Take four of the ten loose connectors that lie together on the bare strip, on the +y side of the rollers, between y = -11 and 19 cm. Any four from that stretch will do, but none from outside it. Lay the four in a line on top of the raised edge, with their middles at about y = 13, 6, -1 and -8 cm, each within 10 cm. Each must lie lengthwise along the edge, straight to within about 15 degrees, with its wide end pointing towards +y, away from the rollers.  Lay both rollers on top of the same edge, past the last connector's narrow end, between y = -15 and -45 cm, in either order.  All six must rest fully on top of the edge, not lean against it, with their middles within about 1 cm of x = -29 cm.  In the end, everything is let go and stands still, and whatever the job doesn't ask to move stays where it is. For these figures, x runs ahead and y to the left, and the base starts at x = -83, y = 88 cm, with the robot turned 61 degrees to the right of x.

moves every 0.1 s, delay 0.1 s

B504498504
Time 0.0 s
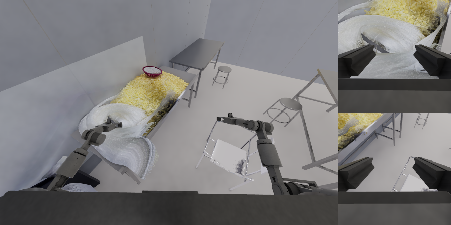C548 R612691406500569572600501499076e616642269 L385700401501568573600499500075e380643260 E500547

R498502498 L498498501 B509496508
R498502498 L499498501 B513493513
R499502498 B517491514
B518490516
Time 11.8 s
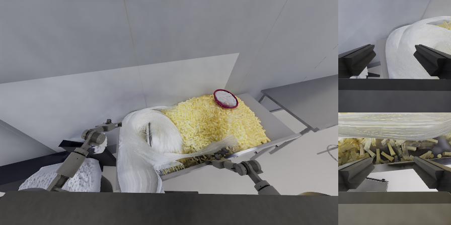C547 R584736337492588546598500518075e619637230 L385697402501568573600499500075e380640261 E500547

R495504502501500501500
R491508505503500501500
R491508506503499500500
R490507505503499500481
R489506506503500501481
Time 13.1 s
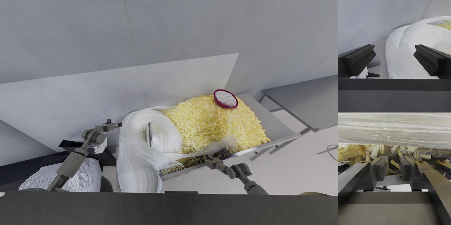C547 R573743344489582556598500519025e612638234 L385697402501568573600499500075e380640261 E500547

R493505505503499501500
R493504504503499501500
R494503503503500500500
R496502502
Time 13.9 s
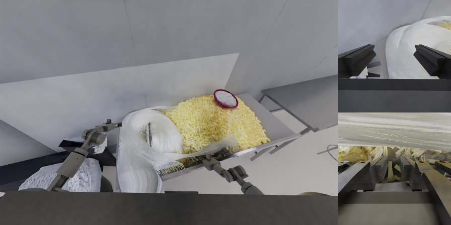C547 R569747347487577562598500521025e611639235 L385697402501568573600499500075e380640261 E500547

R497503502502500501500
R498502502502500500500
R499502502502499500500
R498502501
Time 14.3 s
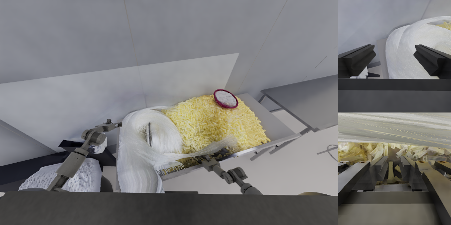C547 R568748348486575564598500522025e610639236 L385697402501568573600499500075e380640261 E500547

R498502502502500501500
R497503502
R498503501502499500500
R499502501
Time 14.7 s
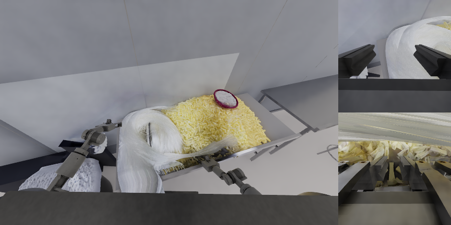C547 R567749348485574566597500523025e610639236 L385697402501568573600499500075e380640261 E500547

R499503500
R500503500
R500503500
R500504500
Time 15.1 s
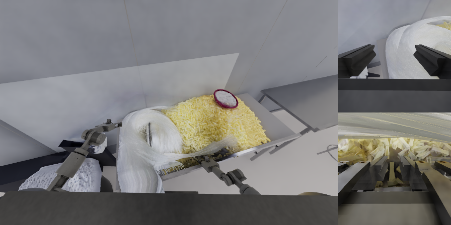C547 R567750348484573566597499523025e610639237 L385697402501568573600499500075e380640261 E500547

R499502500
hold
hold
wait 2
R499501500500500500482
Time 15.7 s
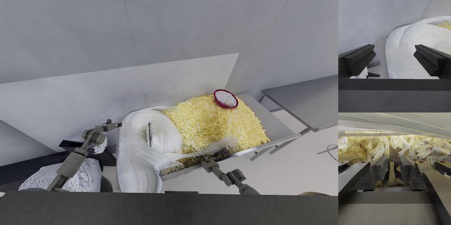C547 R567751348485573566597499523025e609639238 L385697402501568573600499500075e380640261 E500547

R498502500500499500482
R498503500500499500487
R498503500
R497502500500499500506
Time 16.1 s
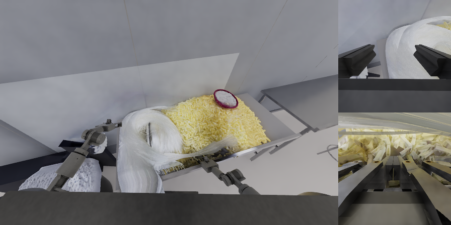C547 R566751348484573566597500524001e609639238 L385697402501568573600499500075e380640261 E500547

R498501500500499500505
R500502500500500500505
R500503500
R499503500
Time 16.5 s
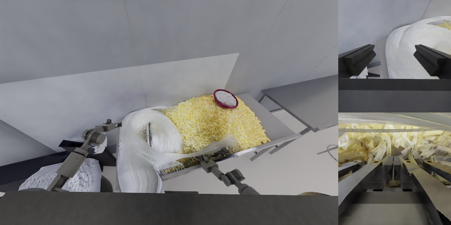C547 R566752348484573566597499525002e609640239 L385697402501568573600499500075e380640261 E500547

R499503500
R500503500
R500503501
R500504500
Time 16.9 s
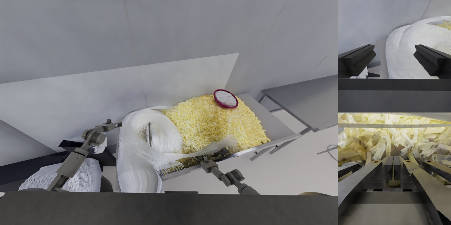C547 R566753348484573566597499525002e609640240 L385697402501568573600499500075e380640261 E500547

R499503500
R500503500
R500503500
R500503500
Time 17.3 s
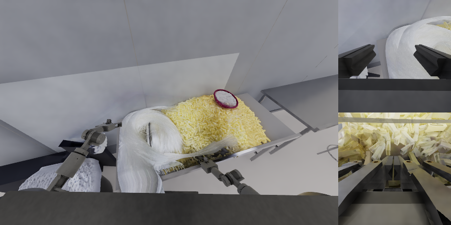C547 R566755348483573566597499525002e608640241 L385697402501568573600499500075e380640261 E500547

R500504500
R499504500
R500500500
R500500500
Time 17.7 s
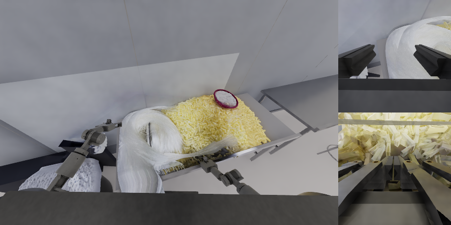C547 R566755349483573567597499525002e608640242 L385697402501568573600499500075e380640261 E500547

R500502499
R499500500
R500499499
hold
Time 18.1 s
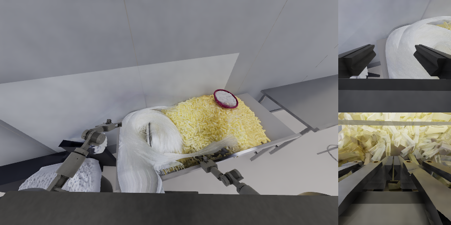C547 R566755349483573567597499525002e608640242 L385697402501568573600499500075e380640261 E500547

R500501499
R500502499
R500502504
R500501509
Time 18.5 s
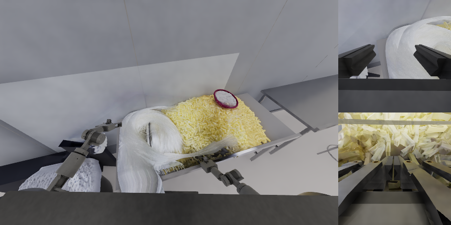C547 R566755349483573567597500525002e608640242 L385697402501568573600499499075e380640261 E500547

R500501506
R500500506
R500501507
R500501506
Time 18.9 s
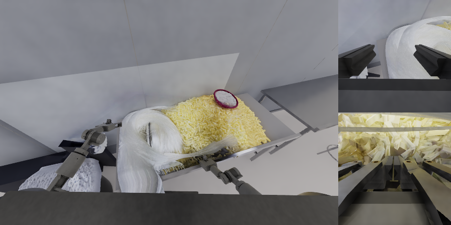C547 R565754352483572567597500525002e608640244 L385697402501568573600499499075e380640261 E500547

R500500500500500500500 B500500500
R500500500
R502503499
hold
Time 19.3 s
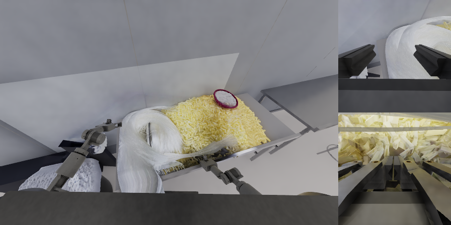C547 R566755352483572567597500524002e608640243 L385697402501568573600499499075e380640261 E500547

hold
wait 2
R499495500
R499490500
R499487502499501500526
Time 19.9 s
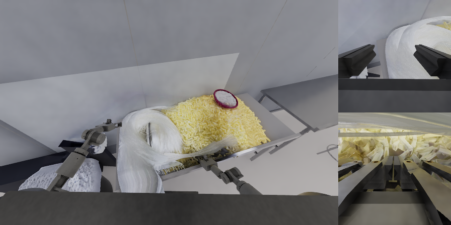C547 R566752352483572567597500524002e609640243 L385697402501568573600499499075e380640261 E500547

R499487502498501499526
R498494501499501500518
R499502500
R500504500
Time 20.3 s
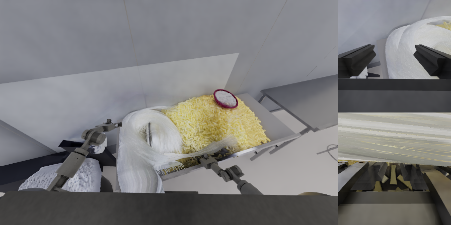C547 R566750352485574566597500523027e609640241 L385697402501568573600499499075e380640261 E500547

R501503499
R500502500
R500503500
hold
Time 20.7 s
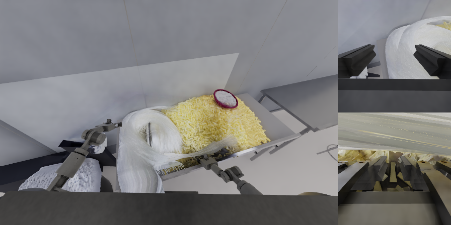C547 R566751352484574566597500523027e609640241 L385697402501568573600499499075e380640261 E500547

hold
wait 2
R499501502501500500500
R499501503502499500500
R499500502
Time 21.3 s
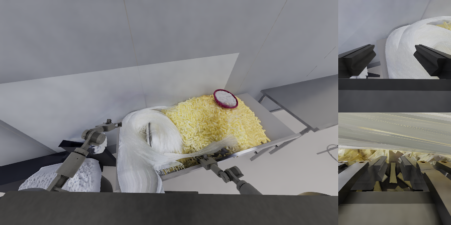C547 R566751353484573567597500523027e608640242 L385697402501568573600499499075e380640261 E500547

R501502501
R500503500
R500503500
R500503501
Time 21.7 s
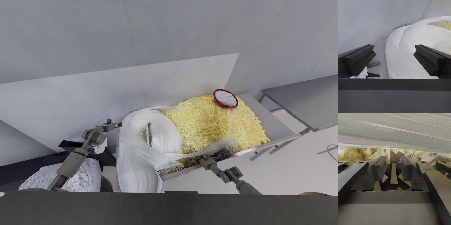C547 R565752353484572567597500524027e608640243 L385697402501568573600499499075e380640261 E500547

R500504501
R500503500
R500503500
R500503500
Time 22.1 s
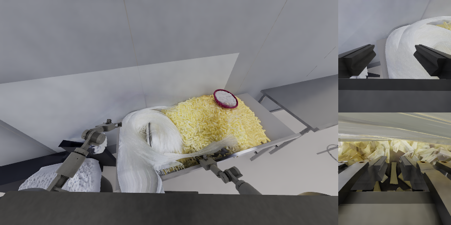C547 R565754353484572567597500524027e607640244 L385697402501568573600499499075e380640261 E500547

R500503500
R500503500
R500503500
R500502501
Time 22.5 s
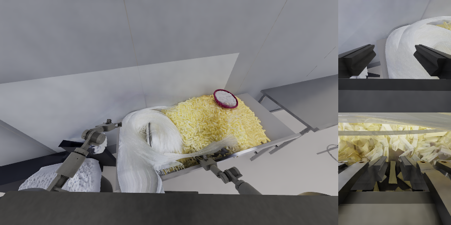C547 R566755353484572567597499524027e607640245 L385697402501568573600499499075e380640261 E500547

R499502499499500499500
R500503498497500499500
R500503497496500499500
R500502498496500499500
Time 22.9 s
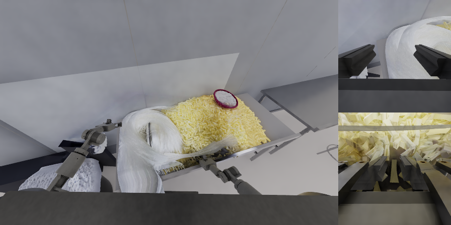C547 R565756352485575565597499524027e607640245 L385697402501568573600499499075e380640261 E500547

R500501499497500499478
R500500500499500500478
R500500500500500500487
hold
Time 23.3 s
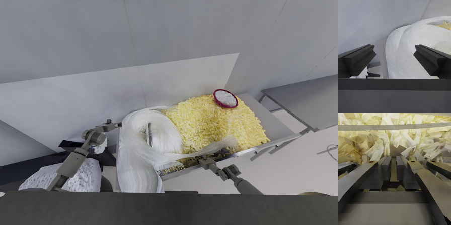C547 R565756352485577563597500523011e607640246 L385697402501568573600499499075e380640261 E500547

hold
hold
R500495500
R500490500
R503486495497507500490
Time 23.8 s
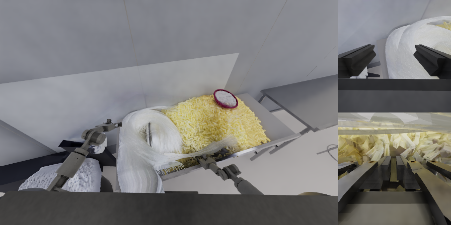C547 R565754352485577562597499523011e604640243 L385697402501568573600499499075e380640261 E500547

R506483490493515500490
R510485485494518501490
R514487484497518501490
R512491486499517501490
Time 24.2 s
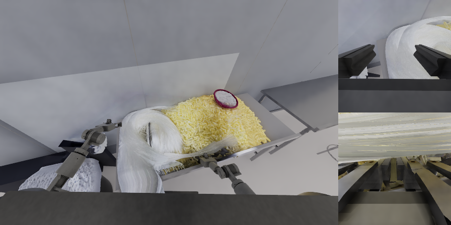C547 R570747348499581559600501499011e593637236 L385697402501568573600499499075e380640261 E500547

R511495489500516501490e475491489
R507497493501511500490e491497495
R509497496501511499490
R511497496501516500490
